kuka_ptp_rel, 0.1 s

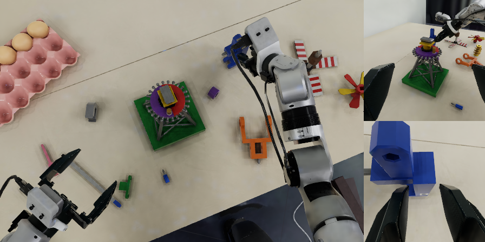R joints -67 -22 -16 46 -14 52 30, 453 -210 62, 70 13 -70, 19 -98 0, 31. L joints -13 52 16 -10 -50 19 -57, 283 161 194, 51 -86 -5, -86 -51 0, 81. Camera 141 53 829, 26 -9 -96, -33 -94 0

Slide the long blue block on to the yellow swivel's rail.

R: PTP_REL {A1 -0.32, A2 0.00, A3 -0.06, A4 0.81, A5 0.02, A6 -0.50, A7 -0.17}
R: GRIP(31.5)
L: GRIP(81.6)
